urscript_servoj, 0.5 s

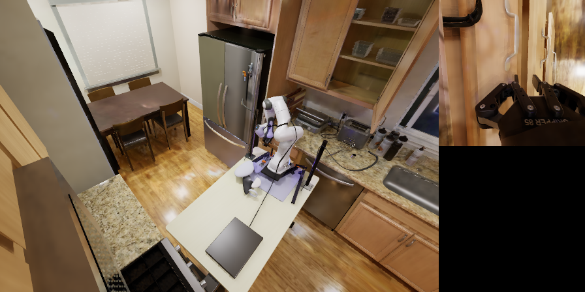R joints 58 52 -9 -121 -81 150 54, 363 294 -160, 48 -33 -82, -84 12 -54, 37. Camera -1413 -451 1382, 58 49 -65, 65 -76 0
servoj([1.0108, 0.9067, -0.1526, -2.1064, -1.4179, 2.6263, 0.9381])
rq_move(148)

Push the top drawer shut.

servoj([0.9886, 0.9092, -0.1421, -2.1037, -1.4179, 2.6289, 0.9168])
rq_move(146)
